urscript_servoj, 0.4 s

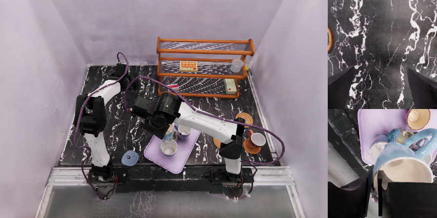R joints 73 109 123 -87 4 11, 118 42 239, 15 25 -96, 87 -49 1, 6. L joints -10 113 83 -19 -10 -12, 495 244 84, 67 6 -74, 9 -100 0, 90. Camera -185 0 942, 52 3 -85, 0 -100 -3
servoj([1.2693, 1.8992, 2.1515, -1.5259, 0.0689, 0.1851]) # right
rq_move(238) # right
servoj([-0.1793, 1.9678, 1.4450, -0.3319, -0.1774, -0.2047]) # left
rq_move(0) # left

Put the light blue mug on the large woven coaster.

servoj([1.1893, 1.6441, 1.8640, -1.4185, 0.1288, 0.2733]) # right
rq_move(255) # right
servoj([-0.3219, 1.8816, 1.3101, -0.1245, -0.3464, -0.2886]) # left
